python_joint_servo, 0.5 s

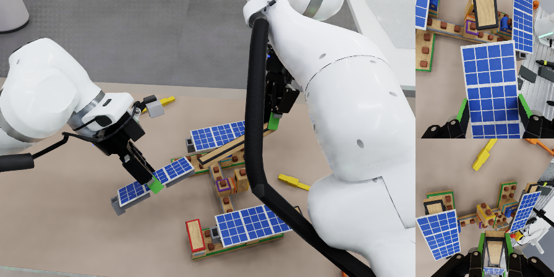R joints -127 -48 119 -59 51 52 75, 509 -130 200, -59 12 -80, -76 -42 50, 31. L joints -35 -18 11 -141 -40 120 55, 353 116 159, -23 -56 -80, -76 -41 50, 72. Camera 7 -29 738, 63 5 -77, 8 -100 0
right.servo_j([-2.220, -0.835, 2.070, -1.034, 0.892, 0.913, 1.316])
right.gripper.move(0.031)
left.servo_j([-0.605, -0.321, 0.195, -2.456, -0.694, 2.089, 0.963])
left.gripper.move(0.072)

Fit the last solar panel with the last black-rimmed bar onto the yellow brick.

right.servo_j([-2.226, -0.845, 2.085, -1.022, 0.924, 0.898, 1.364])
right.gripper.move(0.000)
left.servo_j([-0.606, -0.321, 0.195, -2.457, -0.694, 2.090, 0.963])
left.gripper.move(0.032)
